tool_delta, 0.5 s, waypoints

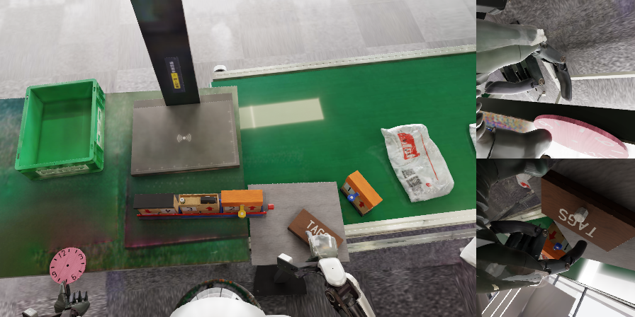R 241 1204 220, 8 100 3, -15 -2 99, 89, tips 23 95 127, 21 197 117, 2 108 56, -15 114 66, -36 110 60. L -625 1301 121, -21 -1 98, 21 -98 4, 32, tips 21 -110 125, 23 -153 126, 2 -109 60, -15 -115 69, -37 -114 64. Camera 1300, -1 90 43, 100 1 0

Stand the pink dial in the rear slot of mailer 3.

R500500500500500500502t500500500i500500500 L499499520500500500499t500500500m500500500
